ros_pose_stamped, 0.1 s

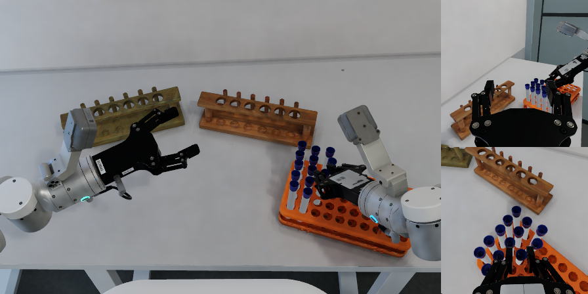R 483 -149 116, 68 35 -64, 45 -89 -1, 20. L 483 89 242, 44 -89 10, -89 -45 0, 72. Camera 24 7 878, 56 3 -83, 1 -100 -3
right_pose: {position: {x: 0.4834, y: -0.1490, z: 0.1160}, orientation: {x: -0.881, y: -0.209, z: -0.412, w: 0.103}}
right_gripper: {position: 0.0200}
left_pose: {position: {x: 0.4826, y: 0.0894, z: 0.2417}, orientation: {x: 0.570, y: -0.354, z: 0.631, w: 0.389}}
left_gripper: {position: 0.0718}

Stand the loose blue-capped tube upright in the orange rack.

right_pose: {position: {x: 0.4835, y: -0.1490, z: 0.1213}, orientation: {x: -0.881, y: -0.208, z: -0.413, w: 0.104}}
right_gripper: {position: 0.0187}
left_pose: {position: {x: 0.4827, y: 0.0893, z: 0.2416}, orientation: {x: 0.570, y: -0.354, z: 0.631, w: 0.389}}
left_gripper: {position: 0.0722}
